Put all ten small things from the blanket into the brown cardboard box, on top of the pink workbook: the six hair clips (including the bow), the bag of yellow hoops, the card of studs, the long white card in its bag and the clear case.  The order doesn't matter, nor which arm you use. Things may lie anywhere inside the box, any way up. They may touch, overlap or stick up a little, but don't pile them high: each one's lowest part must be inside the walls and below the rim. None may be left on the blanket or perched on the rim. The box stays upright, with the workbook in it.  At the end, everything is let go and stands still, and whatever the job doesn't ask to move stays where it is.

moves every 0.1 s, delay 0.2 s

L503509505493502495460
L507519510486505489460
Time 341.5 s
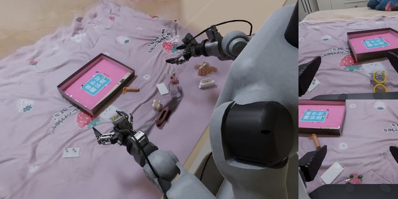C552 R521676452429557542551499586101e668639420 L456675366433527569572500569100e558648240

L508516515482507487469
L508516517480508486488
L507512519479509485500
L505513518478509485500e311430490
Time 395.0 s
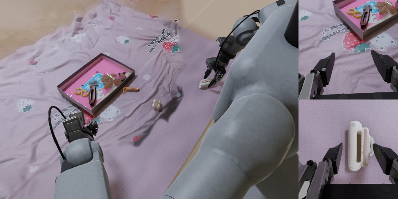C552 R569712440468594491472500596054e671591442 L436681362472567569593500538060e485585236

hold
R500501501500500500467
R500502500500500500467
R501501500500500500477
R501501499500500500489
R501501499500500500489
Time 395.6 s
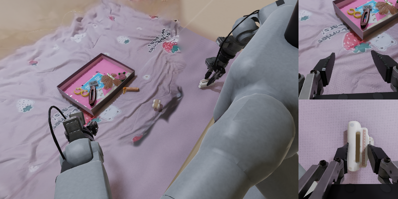C552 R569712440467594491472500596032e672591442 L436681362472567569593500538060e485585236

R501501499500500500489
hold
R500488499
R499475500
R477464505501502502490
R460462508501504502490
R441471511502504503490e459489542
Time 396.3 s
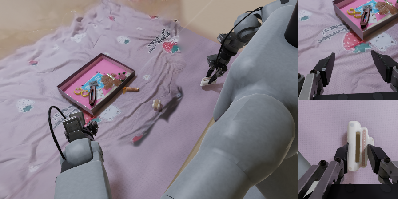C552 R568705440468594491475501597032e670591443 L436681362472567569593500538060e485585236

R432484513502504503490e439483554
R433495514502504501490
R433499516502505501490
R432499516502505502490
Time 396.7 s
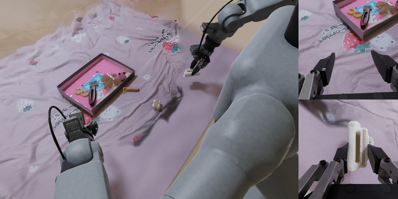C552 R542697445465593495482499598032e652588457 L436681362472567569593500538060e485585236

R431499517502506502490e428487525
R431499517502507502490e428487518
R432498519503507502490
R431498518502507503490
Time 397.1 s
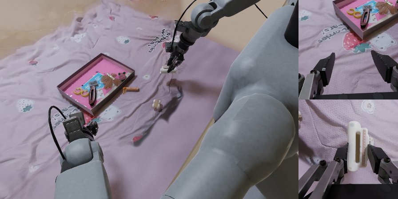C552 R513697450462593499491497600032e623585469 L436681362472567569593500538060e485585236

R430498517501507503490
R430498518501507502490e435497495
R429497518502506502490e435495491
R430497521503506502490
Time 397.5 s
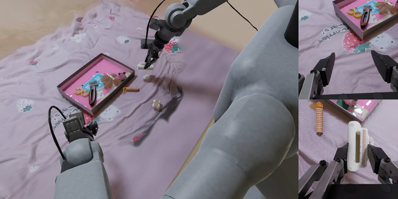C552 R486697455460592503501497600032e597584470 L436681362472567569593500538060e485585236

R430497520502507502490
R431500518501506502490
R431501517501505502490
R458520515501505502490e457512477
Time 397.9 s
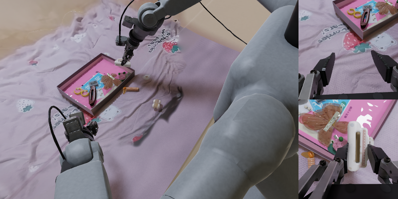C552 R457696461458591508508495600032e573586464 L436681362472567569593500538060e485585236

R482537510501503502490e473517483
R502539508
R501526503
R498509502
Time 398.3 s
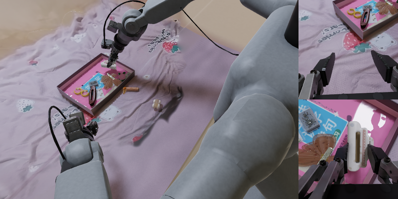C552 R447708465457590511512494599032e559592458 L436681362472567569593500538060e485585236

R499503501
hold
hold
hold
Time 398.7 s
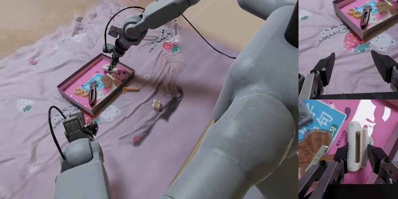C552 R446710465457590511512494599032e558594457 L436681362472567569593500538060e485585236

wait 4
R500499500500500500516
R500499500500500500516
R500499500500500500512
R500498500e495491497
R502487498e498483500
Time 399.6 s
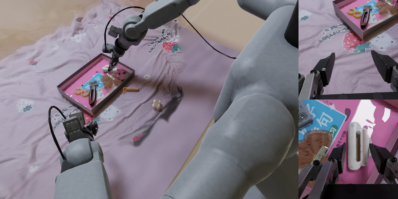C552 R446710465457590511512494599046e558593457 L436681362472567569593500538060e485585236

R504477497
R516476482499499498500
R529481466497499497500
R538491450496498497500
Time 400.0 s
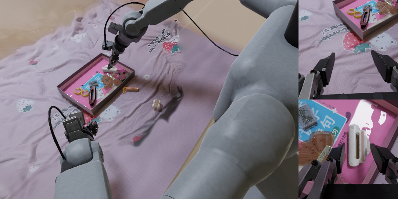C552 R449703464458590512512493599046e560588458 L436681362472567569593500538060e485585236

R543499445496497496500
R542504447496496495500e512486505
R537503454496497496500e508487503
R530504468497498496500
